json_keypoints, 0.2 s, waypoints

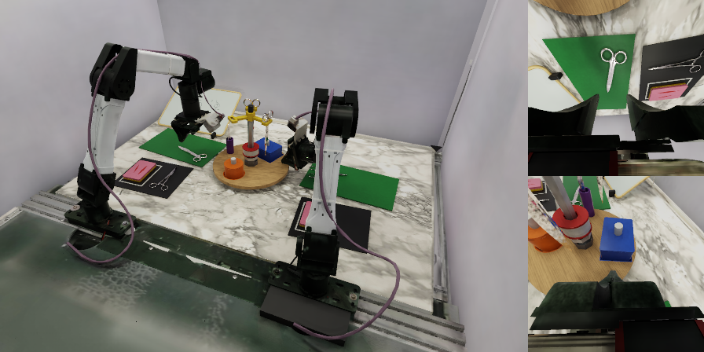R 433 -88 46, 31 90 -30, 95 -31 5, 0. L 393 255 87, 0 -5 -100, -99 14 0, 59. Camera -473 -370 673, 75 29 -59, 37 -93 0
{"right": {"points": [395.1, -196.6, 81.9, 423.2, -85.3, 45.4, 442.2, -91.6, 46.3]}, "left": {"points": [393.9, 260.4, 206.8, 354.1, 260.5, 86.9, 432.8, 249.4, 87.0]}}

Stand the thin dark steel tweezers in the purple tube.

{"right": {"points": [386.0, -203.3, 69.0, 412.3, -93.6, 26.7, 431.2, -100.1, 26.3]}, "left": {"points": [397.0, 243.1, 183.4, 358.6, 245.1, 62.9, 434.7, 220.0, 64.9]}}
